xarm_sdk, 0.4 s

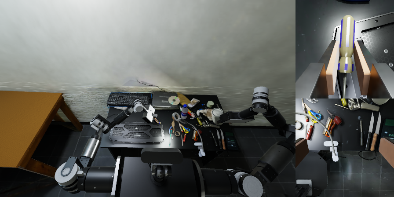R 338 -458 365, 30 0 -96, 1 -100 0, 74. L 491 -27 89, -13 -58 -81, -98 22 1, 14. Camera -112 61 1129, 64 0 -77, 2 -100 2
right.set_servo_cartesian([338.0, -457.8, 365.0, -180.0, -17.2, 0.7])
right.set_gripper_position(850)
left.set_servo_cartesian([490.9, -26.9, 88.8, 179.5, -36.2, -102.3])
left.set_gripper_position(165)

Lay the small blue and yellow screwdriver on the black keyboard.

left.set_servo_cartesian([445.1, 53.8, 83.6, 181.7, -35.7, -105.1])
left.set_gripper_position(0)
